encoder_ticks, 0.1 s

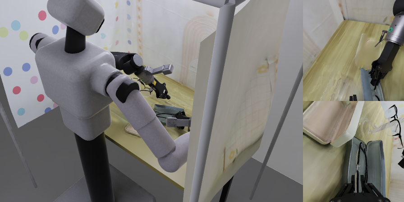R joints 3 45 -14 -77 -25 -63 44, 369 -193 38, 18 83 -52, 55 35 76, 12. L joints -45 20 72 -103 -45 59 10, 407 -122 121, 41 -52 -75, -89 -40 -20, 0. Camera -521 -787 1060, 59 49 -65, 64 -77 0
2077,2559,1886,1171,1768,1332,2544,12,1538,2274,2865,871,1532,2719,2161,0

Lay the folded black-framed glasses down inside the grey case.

2077,2559,1886,1171,1768,1332,2544,11,1538,2274,2865,871,1532,2719,2161,0
